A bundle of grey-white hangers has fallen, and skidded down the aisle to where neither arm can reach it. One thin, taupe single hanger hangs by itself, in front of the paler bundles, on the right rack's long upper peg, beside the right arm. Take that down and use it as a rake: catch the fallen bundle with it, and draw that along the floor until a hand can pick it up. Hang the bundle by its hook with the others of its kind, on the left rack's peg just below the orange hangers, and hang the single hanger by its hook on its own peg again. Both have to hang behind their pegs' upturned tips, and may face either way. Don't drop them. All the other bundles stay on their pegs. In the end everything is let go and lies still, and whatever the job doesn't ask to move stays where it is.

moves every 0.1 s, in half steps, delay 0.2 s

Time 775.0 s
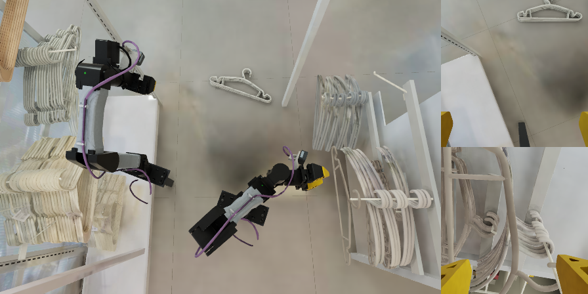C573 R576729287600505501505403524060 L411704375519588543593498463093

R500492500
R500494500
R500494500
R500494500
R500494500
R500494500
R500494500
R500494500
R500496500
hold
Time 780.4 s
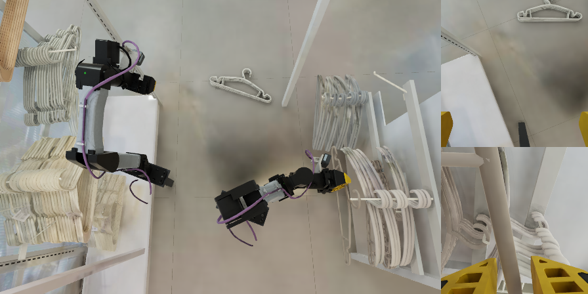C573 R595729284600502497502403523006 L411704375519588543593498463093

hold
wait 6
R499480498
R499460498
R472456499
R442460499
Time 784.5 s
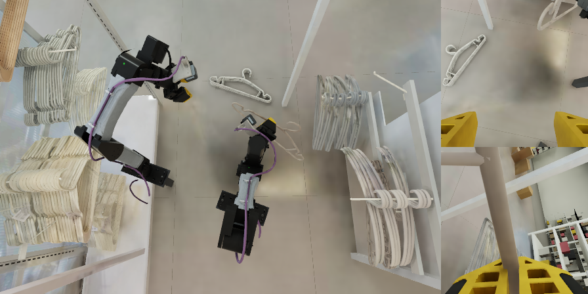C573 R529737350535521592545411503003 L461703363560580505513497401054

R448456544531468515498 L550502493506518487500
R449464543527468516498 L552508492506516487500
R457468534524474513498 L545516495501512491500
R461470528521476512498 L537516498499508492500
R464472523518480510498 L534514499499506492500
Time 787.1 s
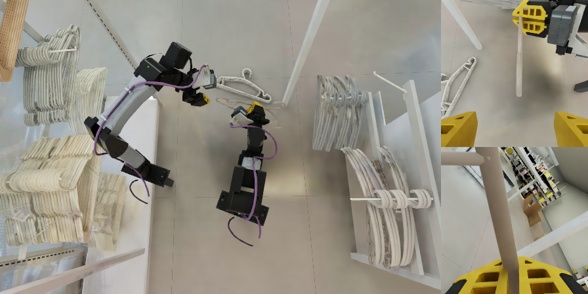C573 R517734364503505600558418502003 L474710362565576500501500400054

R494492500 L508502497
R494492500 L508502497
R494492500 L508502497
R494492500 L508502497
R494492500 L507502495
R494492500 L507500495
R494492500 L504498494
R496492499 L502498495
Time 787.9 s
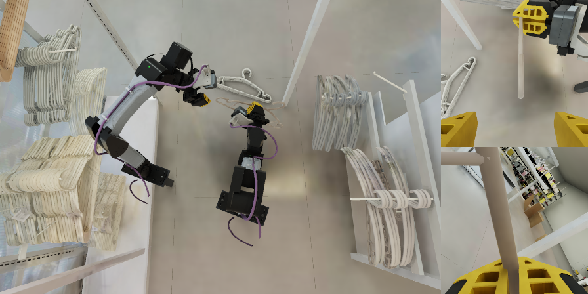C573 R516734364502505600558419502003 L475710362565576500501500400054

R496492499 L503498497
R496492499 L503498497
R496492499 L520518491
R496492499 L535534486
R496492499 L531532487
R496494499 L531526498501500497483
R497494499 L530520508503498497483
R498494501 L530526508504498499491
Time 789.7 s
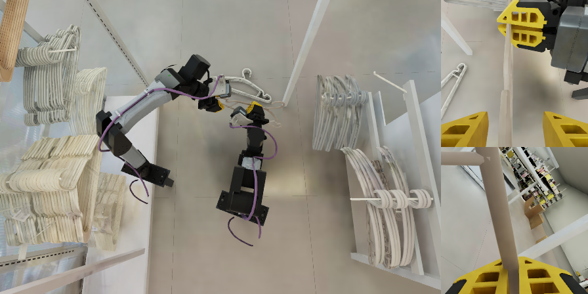C573 R516734364501504600559419502003 L487723359566575496498497400037

L501504508
L499502509
L498504507
L498504507
L498504507
L498504507
L498504507
L498504505
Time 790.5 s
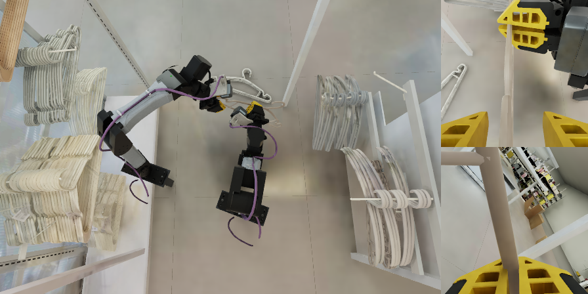C573 R516733364501504600559419502003 L487723359566575497498497400037

L499502504
hold
hold
L500500500500500500463
L500500500500500500463
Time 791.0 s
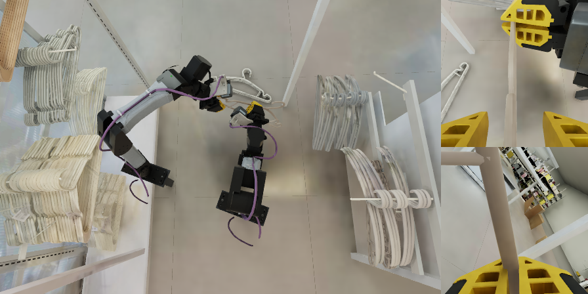C573 R516733364501504600559419502003 L487724360565576498499498400037

L500500500500500500487
hold
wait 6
R500498500502500499540
R500498500502500499540
R500500500500500500540
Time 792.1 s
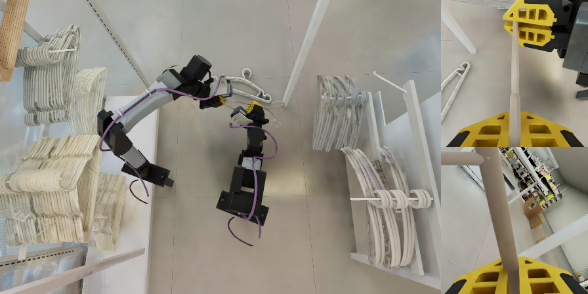C573 R516733364501503600559419502018 L487724360565576499500499400003

R500508500498500501518
R500512500496500501510
R500514500
R500516500
R500516500
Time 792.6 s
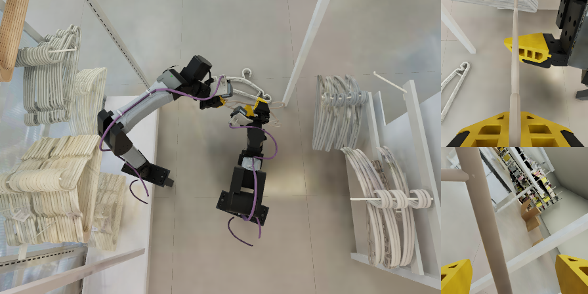C573 R516731364501501600558419500059 L487724360565576499500499400003

R500516500
R500516500 L500500530
R500516500 L500500559
R500516500 L502496584
R500516500 L498486573
R500516500 L489492565511502500498
R500516500 L485504560515506505498
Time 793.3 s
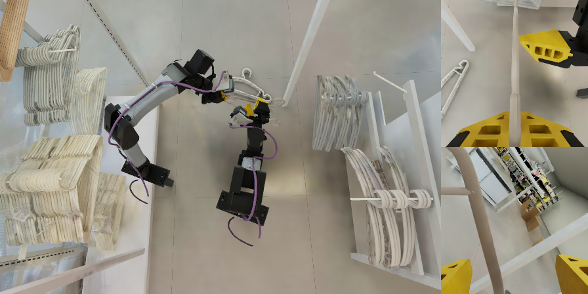C573 R516731364501501600558419500059 L488727370564577497500496400003

R500514500 L486518575518508510498
R500516500 L477534586522508515498
R500514500 L471544586528508520498
R500514500 L468548583531508523498
R500514500 L474526564527504518498
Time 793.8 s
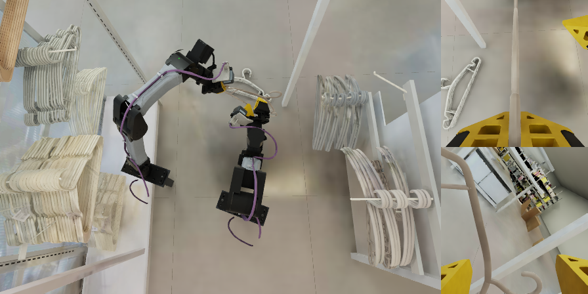C573 R516731364501501600558419500059 L487734381560580499494503400003

R500514500 L473524569527504518497
R500514500 L475526579532506519497
R500514500 L471538593534506520497
R500514500 L474530577527502518497
R500512500 L475530581529502517497
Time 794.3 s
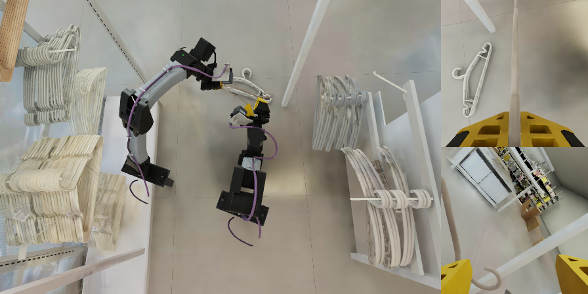C573 R516731364501501600558419500059 L483744390550586505487514402003

R500512500 L478526588536504517497
R500512500 L476530602538506518497
R500512500 L477522586532502514497
R500512500 L476524589533502516497
R500512500 L475526591536504517497
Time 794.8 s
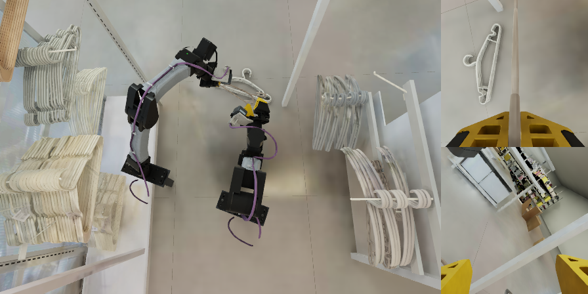C573 R516732364501501600558419500059 L480754400541590512480522405003

R500512500 L474536602539504520497
R500512500 L476526589531502517497
R500510500 L472524590534502518497
R500508500 L474520594536502517497
R499504498 L476520600538502518497
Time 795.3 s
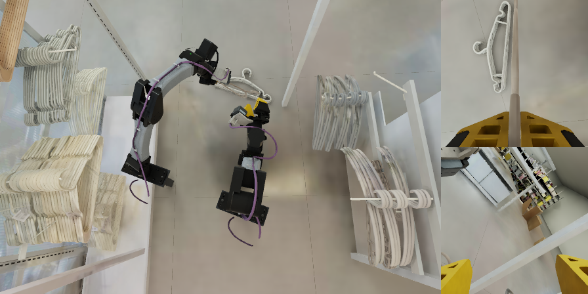C573 R516732364501502600559419501059 L477764409532592521472530409003

R499504498 L477520593533502516497
L476514583531500515497
L478506576528500514497
L480500570527498512497
L481496568525498510497
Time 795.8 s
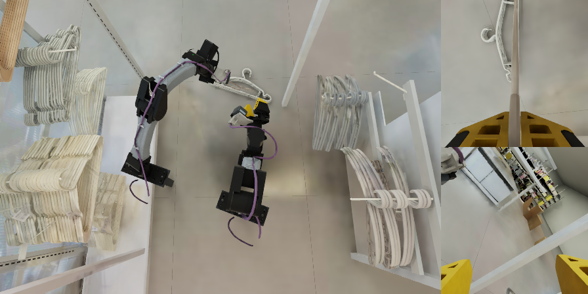C573 R516733364501502600559419501059 L474771418526592530464538414003

L479496562522496509497
L480494558520496508497
L479492556520494508497
L481492555520494508497
L481494555520494508497
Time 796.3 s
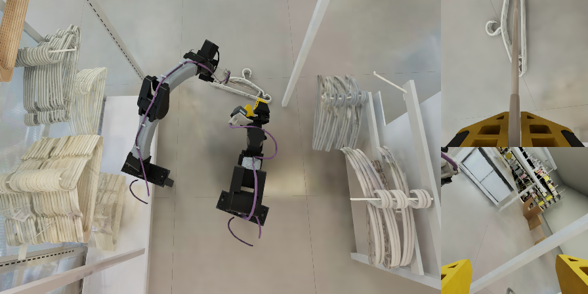C573 R516733364501502600559419501059 L473774422523591534461541418003

L482494551519494506497
L482490546517494505497
L481486543516494503497
L482486540514492504497
L482488538512492504497
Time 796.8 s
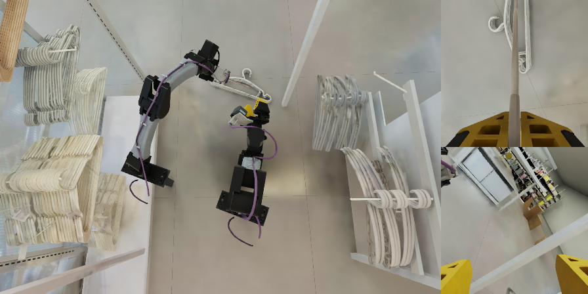C573 R516733364501503600559419501059 L473775424523590537459543419003

L483488536512492504497
L483488536512492504497
L483488536512492504497
L483488536512492504497
L483488536512492504498
L486488532511494502498
L489490523509496501498
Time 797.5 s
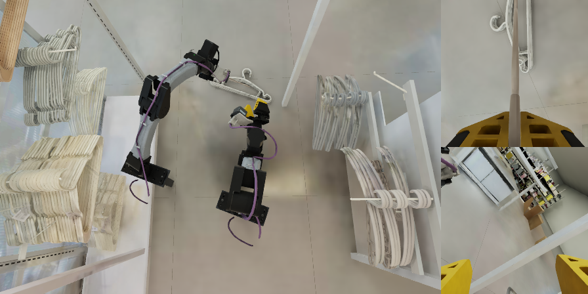C573 R516733364501503600559419502059 L473775426522590538460544420003

L496494512
L500496506
L503498503
L503498501
hold
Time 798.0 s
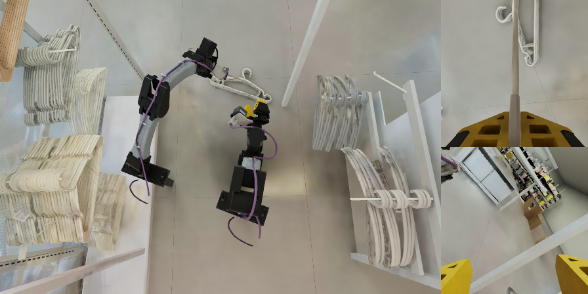C573 R516733364501503600559419502059 L471774429520589542461547421003

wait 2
L505528507498498501498
L506556511496498501498
L507582514495498504498
L506592511493498505498
L506584511
L508570512
L499548498497498499498
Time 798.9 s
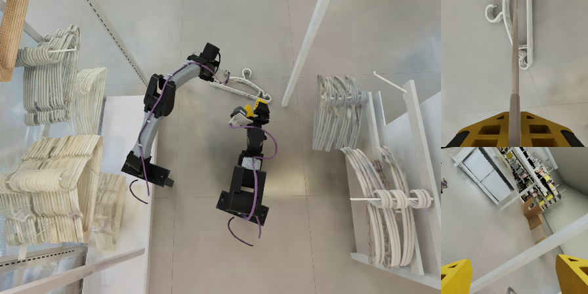C573 R516733364501503600559419502059 L472790430517591538460542418003

L490534484496496499498
L476512455492494501498
L461502431489494504498
L453480415487492505497
L450468405483492506498
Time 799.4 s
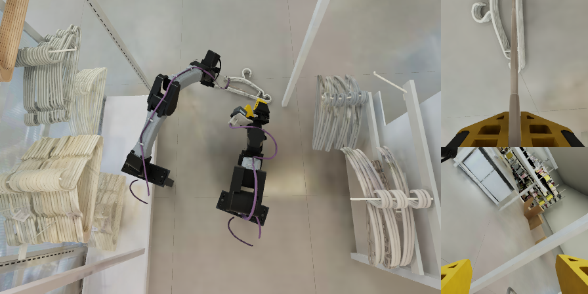C573 R516733364501503600559419502059 L470799427517591537460541418003

L463470426485494505498
L465470423485494505498
L463470413483494506498
L467472423485494505498
L464472415483494506498
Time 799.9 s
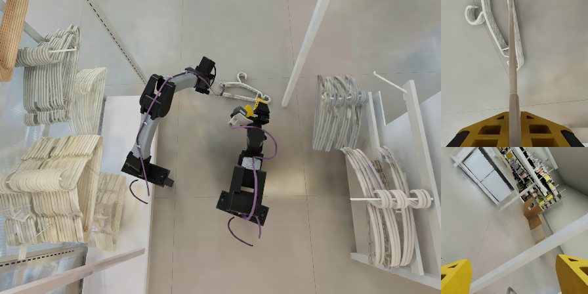C573 R516733364501503600559419502059 L463797416514593533462536415003

L461474408483494506498
L467476416483494506498
L468476407482494508498
L468478401482494508498
L470482409482496508498
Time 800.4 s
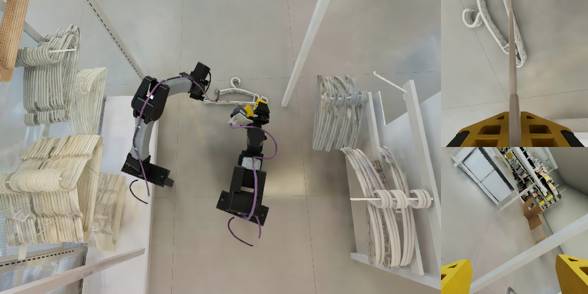C573 R516733364501503600559419502060 L457794407512595530464532413003

L465482400482496508498
L463484394479496507498
L455484376478494510498
L454484370476494510498
L454486370476494510498
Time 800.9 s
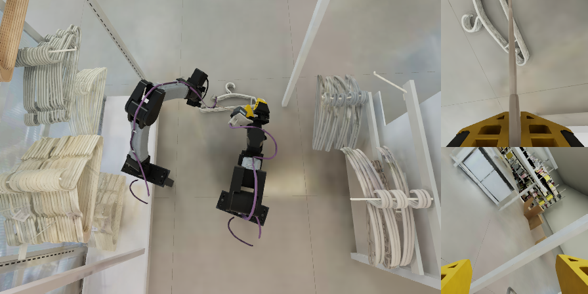C573 R516733364501503600559419502060 L453792394510596526465528411003

L452490369476494510498
L451490367476494510498
L451492365474494511498
L451494365474494511498
L448494364474494511498
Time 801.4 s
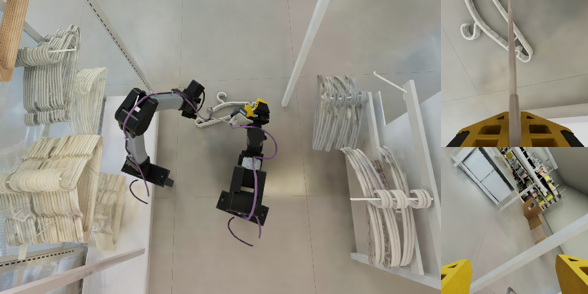C573 R516733364501503600559419502060 L448789377508597522466523409003

L447496360472492512498
L444496358472492512498
L450458386473494514498
L454420412475494513498
L465388442478494510498
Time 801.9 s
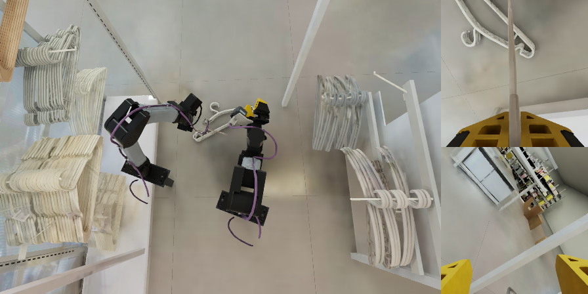C573 R516733364501503600559419502060 L444787361507598518467519408003

L478368461479494505498
L512374481478492491498
L537384489472488480498
L556398495469484471498
L568408500465482466498
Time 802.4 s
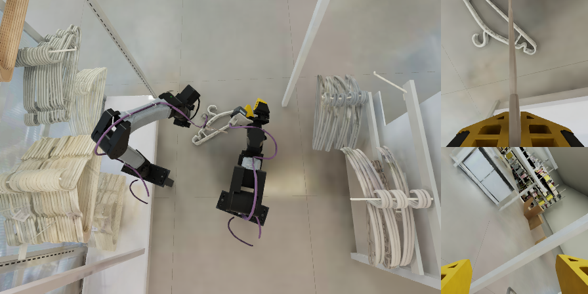C573 R516733364501503600559419502060 L448763363511598516470518407003

L576420499462484463498
L580424499461484461498
L585418502462482458498
L591412504463482456498
L594410507465482453498
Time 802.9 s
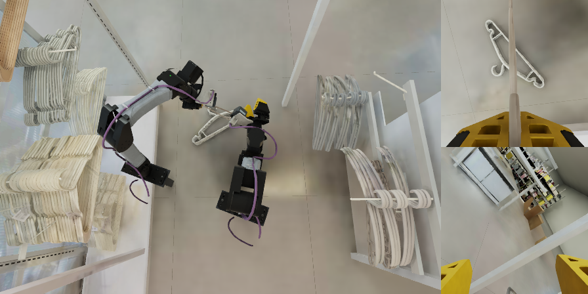C573 R516733364501503600559419502060 L466745373535593509483516403003

L592410510465484453498
L580420506465486459498
L568430502467488465498
L547450490470490475498
L532466482472494480498
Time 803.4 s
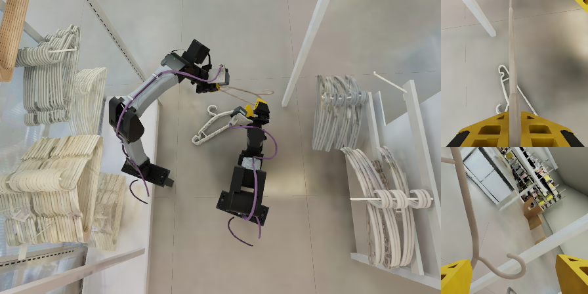C573 R516733364501503600559419502060 L484729382559581506495510401003

L517480477476496487498
L509486476482500490498
L504488475485500493498
L503490478485502495498
L503490478487502494498
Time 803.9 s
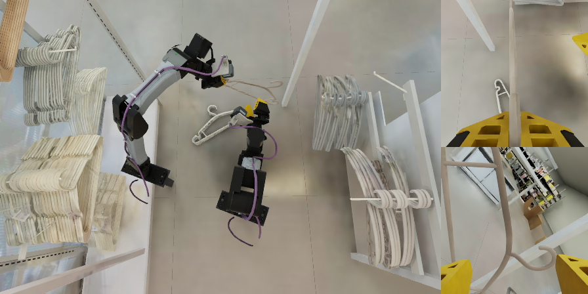C573 R516733364501503600559419502060 L488726382563577503500504400003

L503490478487502494498
L503490478487502494498
L503490478487502494498
L503490478487502494498
L503490478487502494498
L502492480490502495498
L500492483490502497498
L498492484492502496498
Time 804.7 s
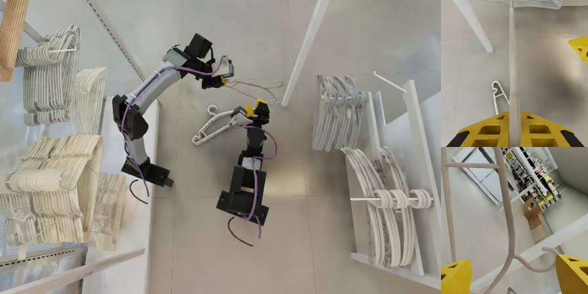C573 R516733364501503600559419502060 L488726382564576502500502400003

L498492484492502496498
L498492484492502496498
L498492484493502498498
L498494484493502498498
L499494485493502498498
L497494486493502498498
L497494486493502498498
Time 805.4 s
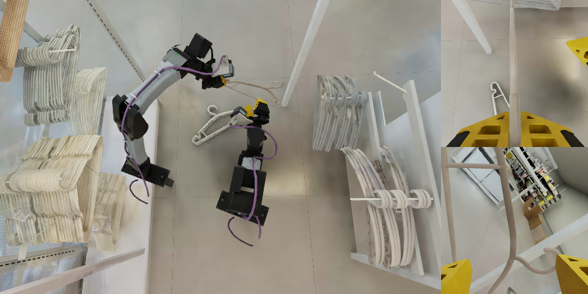C573 R516733364501503600559419502060 L489725381565576501500502400003

L497494486493502498498
L498494488494500500498
L498494488
L496494489
L499494490
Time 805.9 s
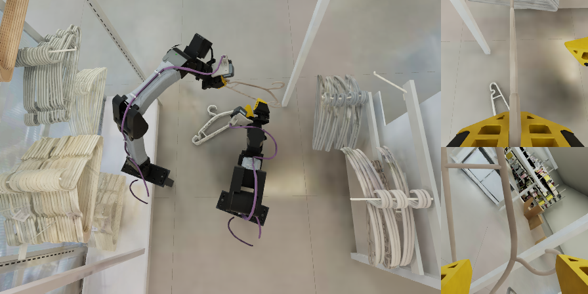C573 R516733364501503600559419502060 L489725381565576500499501400003

L499494490
L499494490
R502500529 L499494490
R503500556504500499500 L499494490
R503500556 L499494490
R507496561506500498500 L499494490
R509484556509500497500 L499494490
R508480561512500498500 L499492492
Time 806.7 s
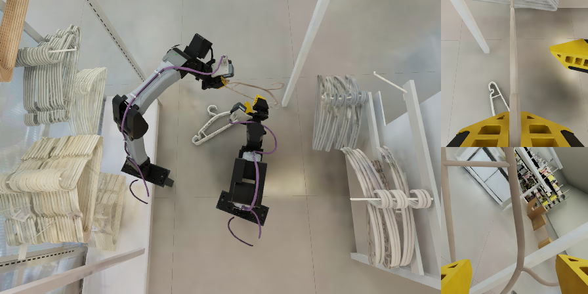C573 R515736370500505600559420505060 L488726381565576500500500400003

R507484550509500497500 L500492494
R504488543509500497500 L501492496
R505488539508500497500 L501492496
R504488537508500497500 L501492497
R504490535508502497500 L501492497
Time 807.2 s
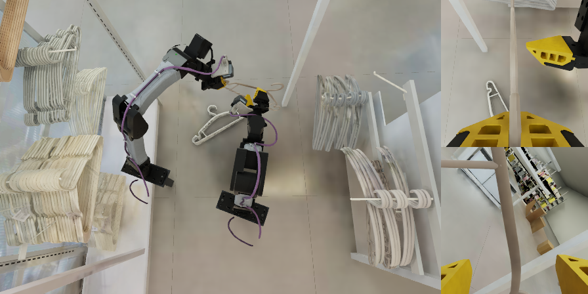C573 R516735377499503600559419503060 L488726380564577499500498400003

R503492533508502497500 L501492497
R506496534506500498500 L501492497
R509494533506502498500 L501492497
R510492528506502498500 L501494497
R509494520506502498500 L501494497
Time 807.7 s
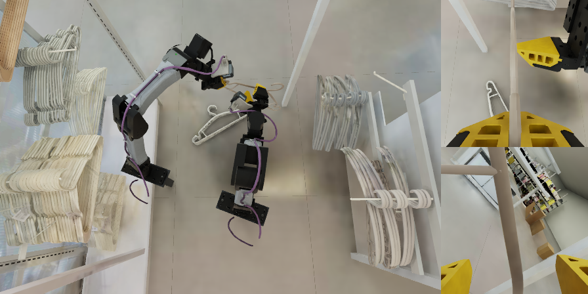C573 R515734381498501600559419502060 L488725380564576499500499400003

R508496516 L501494497
R508498516 L501494497
R508498516 L501494496
R508498516 L501494497
R508496516 L501494497
R508496516 L501494497
R507496513 L501494497
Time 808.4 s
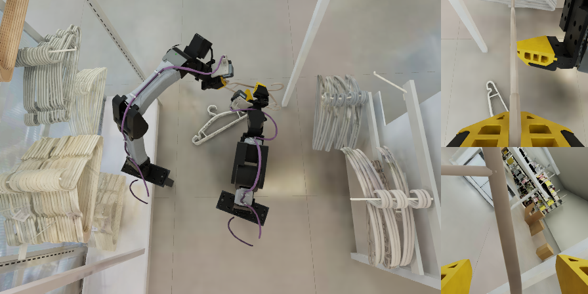C573 R516734382498501600558419502060 L488725380564576499500499400003

R505494509 L501494497
R505494509 L501494497
R507494508 L501496497
R507494508
R507494508
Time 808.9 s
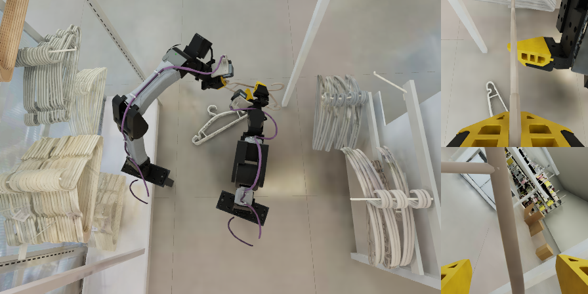C573 R516734383498500600558419501060 L488725380565576498500498400003

R507494508
R505494509
R507496508
R506498504
R506500504
R505500502
R505500502
R505500502
R505500502
R505500502
R505500502
R503500503
R503500501500502500460
